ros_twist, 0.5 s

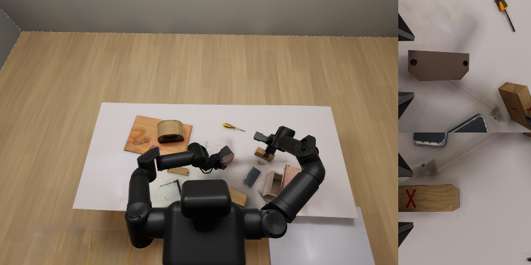R 428 -418 95, 0 0 -100, 88 -48 0, 58. L 358 -114 114, 27 -42 -87, -83 -55 1, 65. Camera 6 3 1375, 40 2 -92, 1 -100 -2

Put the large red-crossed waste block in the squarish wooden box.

right_twist: {linear: {x: -0.001, y: 0.001, z: -0.034}, angular: {x: 0.00, y: 0.00, z: 0.00}}
right_gripper: {position: 0.057}
left_twist: {linear: {x: 0.000, y: 0.000, z: 0.000}, angular: {x: 0.00, y: 0.00, z: 0.00}}
left_gripper: {position: 0.064}
